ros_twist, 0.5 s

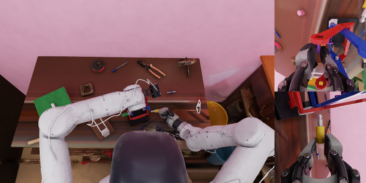R 449 -135 116, 70 63 -33, 44 -3 90, 16. L 497 -8 166, 37 -9 -92, -90 -29 -34, 6. Camera 78 14 1111, 45 -2 -90, -1 -100 1

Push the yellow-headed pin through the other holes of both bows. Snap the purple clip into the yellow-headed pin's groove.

right_twist: {linear: {x: 0.045, y: 0.001, z: 0.000}, angular: {x: -0.02, y: -0.45, z: 0.16}}
right_gripper: {position: 0.000}
left_twist: {linear: {x: 0.000, y: 0.000, z: 0.000}, angular: {x: 0.00, y: 0.00, z: 0.00}}
left_gripper: {position: 0.000}
